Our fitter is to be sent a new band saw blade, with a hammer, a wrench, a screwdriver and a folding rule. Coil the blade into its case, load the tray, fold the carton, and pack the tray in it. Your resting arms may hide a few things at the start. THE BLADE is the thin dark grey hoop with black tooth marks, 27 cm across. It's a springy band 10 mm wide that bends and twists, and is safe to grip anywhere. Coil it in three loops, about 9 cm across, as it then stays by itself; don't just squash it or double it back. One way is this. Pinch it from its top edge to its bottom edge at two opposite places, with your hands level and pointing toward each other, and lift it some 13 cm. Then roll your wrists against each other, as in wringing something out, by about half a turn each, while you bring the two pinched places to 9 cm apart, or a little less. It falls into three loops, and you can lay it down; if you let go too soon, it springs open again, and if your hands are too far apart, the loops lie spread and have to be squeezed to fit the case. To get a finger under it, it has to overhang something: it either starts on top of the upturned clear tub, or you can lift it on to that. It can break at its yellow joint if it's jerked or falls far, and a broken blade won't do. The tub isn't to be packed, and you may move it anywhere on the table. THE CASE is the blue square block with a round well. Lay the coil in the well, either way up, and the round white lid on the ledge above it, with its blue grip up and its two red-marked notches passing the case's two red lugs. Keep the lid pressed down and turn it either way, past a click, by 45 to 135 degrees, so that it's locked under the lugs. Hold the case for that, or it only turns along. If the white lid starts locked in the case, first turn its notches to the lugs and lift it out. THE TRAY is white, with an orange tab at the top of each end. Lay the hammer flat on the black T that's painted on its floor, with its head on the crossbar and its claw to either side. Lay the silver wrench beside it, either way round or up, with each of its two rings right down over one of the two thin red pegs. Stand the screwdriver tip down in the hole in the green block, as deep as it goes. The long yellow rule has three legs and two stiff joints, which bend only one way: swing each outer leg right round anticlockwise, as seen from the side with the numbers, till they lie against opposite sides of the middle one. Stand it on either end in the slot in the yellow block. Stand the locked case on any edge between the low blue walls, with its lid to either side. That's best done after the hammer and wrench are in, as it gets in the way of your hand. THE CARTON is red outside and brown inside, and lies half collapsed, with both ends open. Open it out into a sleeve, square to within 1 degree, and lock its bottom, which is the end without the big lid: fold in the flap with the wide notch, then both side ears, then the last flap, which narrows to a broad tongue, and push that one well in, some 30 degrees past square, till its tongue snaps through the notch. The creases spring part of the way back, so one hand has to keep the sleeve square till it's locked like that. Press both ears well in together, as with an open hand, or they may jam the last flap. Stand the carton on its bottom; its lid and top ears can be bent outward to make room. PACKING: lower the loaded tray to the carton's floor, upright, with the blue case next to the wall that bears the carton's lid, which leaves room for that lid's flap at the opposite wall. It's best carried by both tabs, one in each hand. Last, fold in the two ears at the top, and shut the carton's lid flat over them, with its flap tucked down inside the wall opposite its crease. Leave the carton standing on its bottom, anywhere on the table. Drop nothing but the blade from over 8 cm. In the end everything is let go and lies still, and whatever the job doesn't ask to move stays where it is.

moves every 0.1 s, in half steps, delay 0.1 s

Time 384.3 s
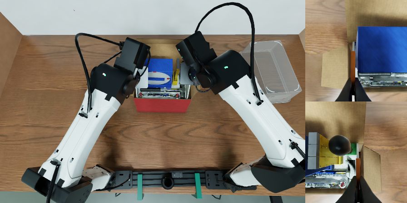C568 R532637334502585553600499497004 L483637333502582557600499498004

R499584492491504505497 L503594491487502498497
R503580489491506505497 L502590487487502498497
R504576488494506506497 L504586486489502497497
R504576488494506506497 L504586486489502497497
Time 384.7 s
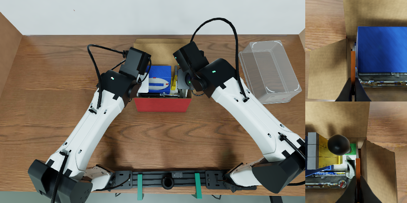C568 R532650336502587549600499497004 L483650334501584554600499499004

R504552486496506506497 L503562484491502497497
R502546487496506506497 L503556484491502497497
R503542491497506505497 L504554488492502496497
R503542491497506505497 L504554486492502496497
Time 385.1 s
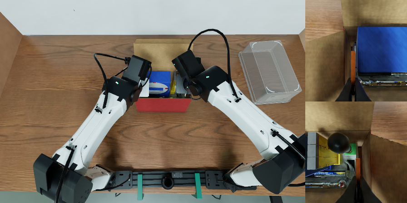C568 R532659335502588548600499497004 L483659334501585553600500499004

R503538489497506505497 L504550486492502496497
R502536487498504507497 L504546486492502496497
R502526487498504507497 L504538486492502496497
R502524487497504505497 L504534486491502497497
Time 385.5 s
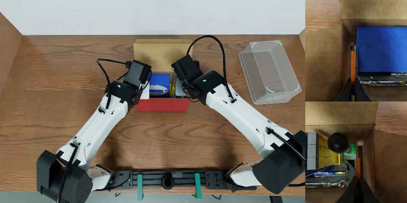C568 R531664336502588548600499497004 L482664334501585553600500499004

R504520486497504505497 L504534486492502496497
R504524486497504505497 L503538484492502496497
R501530485496504506497 L503542482491502497497
R501532483496504506497 L502544480489502497497
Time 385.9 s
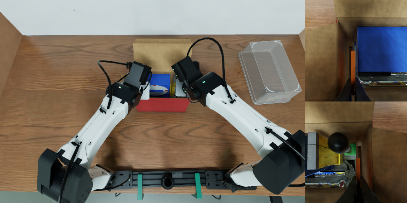C568 R532666336503587549600499497004 L483666335502584555600499498004

R501538483494504506497 L499548479489502497497
R501536483493504504497 L498546475487500498497
R500534481491504505497 L499546473485500499497
R501534478491504505497 L499546473485500499497
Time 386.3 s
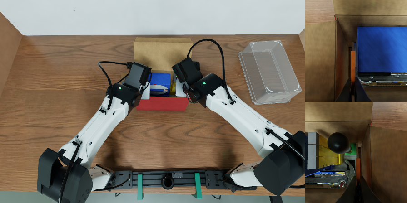C568 R532666337503586551600499496004 L483666336502583556600499498004

R502534480491504505497 L499544473485500499497
R502534480491504505497 L499544473485500499497
R502534480491504503497 L499544473484500497497
R499534479491504503497 L499544473484500497497
